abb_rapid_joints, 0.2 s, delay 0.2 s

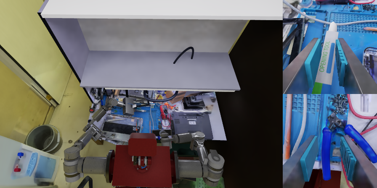R joints 145 -86 2 111 34 -103 -86, 317 -130 47, 38 2 -93, 8 -100 1, 30. L joints -128 -90 132 -61 -66 60 59, 496 38 66, 8 -76 -64, -100 -10 0, 18. Camera -91 -9 1328, 51 3 -86, 3 -100 -1
T_ROB_R: MoveAbsJ [144.6,-85.6,1.9,111.1,33.7,-103.4,-86.4], vmax, fine, tool0;
T_ROB_R: g_MoveTo 29.9;
T_ROB_L: MoveAbsJ [-128.4,-90.1,132.3,-61.2,-65.9,60.4,59.2], vmax, fine, tool0;
T_ROB_L: g_MoveTo 17.9;

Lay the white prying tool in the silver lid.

T_ROB_R: g_MoveTo 30.2;
T_ROB_L: MoveAbsJ [-126.7,-86.1,133.5,-70.1,-65.0,62.5,53.8], vmax, fine, tool0;
T_ROB_L: g_MoveTo 12.0;
